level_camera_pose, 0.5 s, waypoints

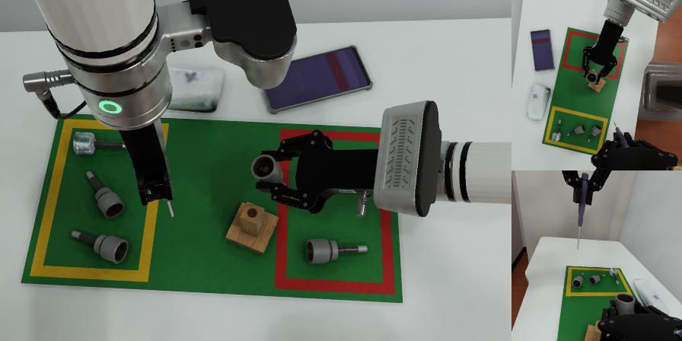R 19 600 278, -83 50 24, 16 -19 97, 30. L -84 460 206, -1 100 0, 21 0 -98, 10. Camera 763, 0 91 42, 100 0 0
R505650320417550524516481597030 L479615302499600500521500402010

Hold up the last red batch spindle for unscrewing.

R512657328441577525498467595000 L477615301500600500427500432000
